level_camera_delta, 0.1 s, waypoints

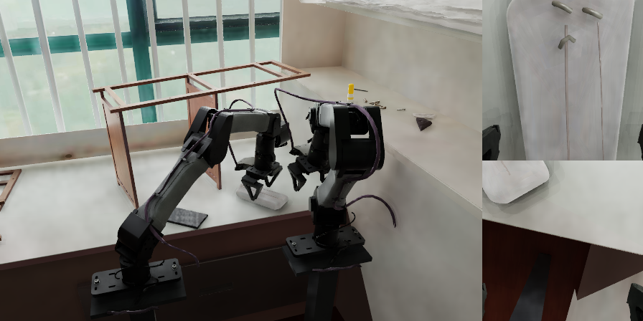R 200 615 986, -11 97 20, 89 0 46, 89. L 64 694 1073, -5 100 2, 55 1 83, 90. Camera 728, 0 48 88, 100 0 0

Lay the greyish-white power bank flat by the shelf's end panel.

R500500499500500500501 L497518503501499501500
